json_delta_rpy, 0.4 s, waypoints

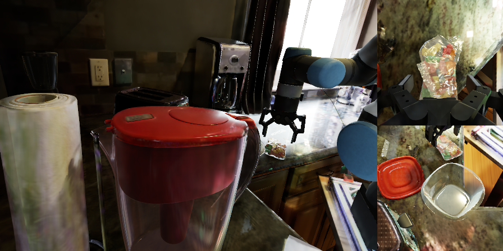R 290 -210 52, 0 0 -100, -99 14 0, 85. Camera 358 587 370, 30 -88 -37, -94 -34 6

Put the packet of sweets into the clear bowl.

{"arm": {"position": {"x": 0.7, "y": 1.4, "z": -35.9}, "rotation": {"roll": 0.0, "pitch": 0.1, "yaw": 1.1}}}
